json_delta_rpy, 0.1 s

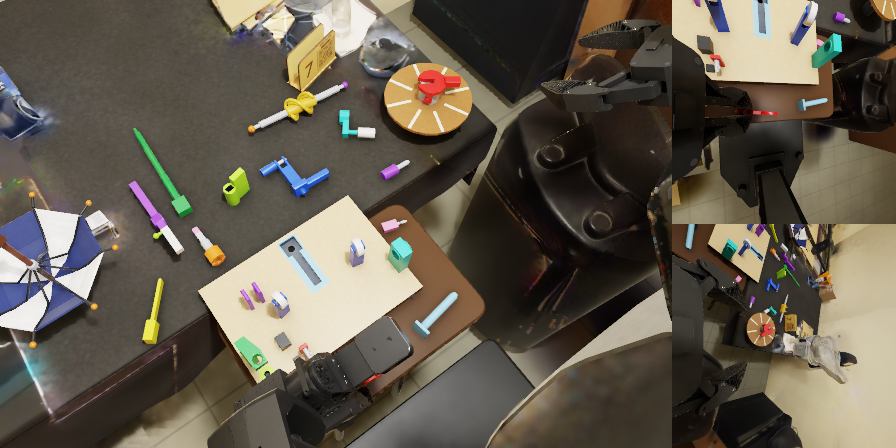R 373 -344 222, 78 19 -59, 25 -97 2, 92. L 212 88 5, -2 -41 -91, -100 8 -1, 8. Camera 134 182 787, 35 -24 -91, -58 -82 0

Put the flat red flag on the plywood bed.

{"left": {"position": {"x": -0.6, "y": 0.0, "z": 6.6}, "grip": 0.00}}
